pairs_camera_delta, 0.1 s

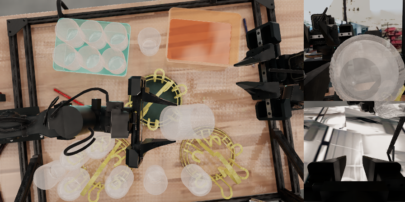R 164 -50 395, -91 8 -42, 11 99 -5, 29. L 40 45 446, 99 4 -15, -4 100 4, 71. Camera 799, 1 -4 -100

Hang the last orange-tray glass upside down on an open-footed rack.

R: position x=+6 y=+1 z=+1 rotation rx=-0.1 ry=+0.5 rz=-0.1 grip=+1 | L: position x=+14 y=+28 z=+13 rotation rx=+1.8 ry=-9.2 rz=+4.0 grip=-14
